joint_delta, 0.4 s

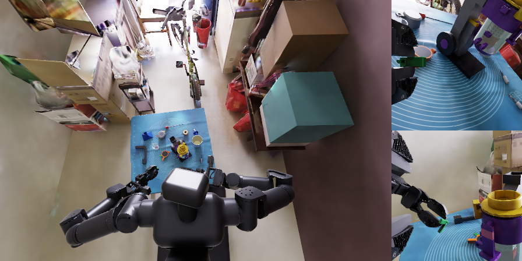R joints -32 -62 90 -137 -124 -8 -4, 204 70 261, 23 92 -33, -16 -29 -94, 62. L joints 51 68 -8 -106 -24 -16 14, 239 273 97, 65 -54 -54, -70 -14 -70, 15. Camera 74 -34 1341, 35 0 -94, -2 -100 -1

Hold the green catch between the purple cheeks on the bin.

R500500500500500500500501 L445382455536557472528485
